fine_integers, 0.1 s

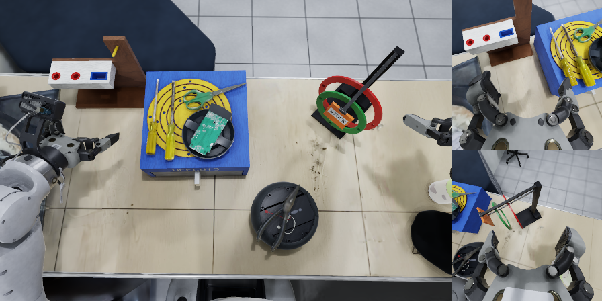R 457 -348 296, 79 22 -58, 27 -96 0, 121. L 454 342 186, 79 -22 -58, -26 -97 1, 121. Camera 240 37 753, 28 0 -96, 1 -100 0
45693,-34795,29601,-26644,-3613,-13749,12060,45426,34250,18559,26567,-3467,13757,12060

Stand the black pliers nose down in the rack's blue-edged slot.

45693,-34795,29601,-26644,-3613,-13749,12060,44985,33302,18694,26456,-3509,13444,8226
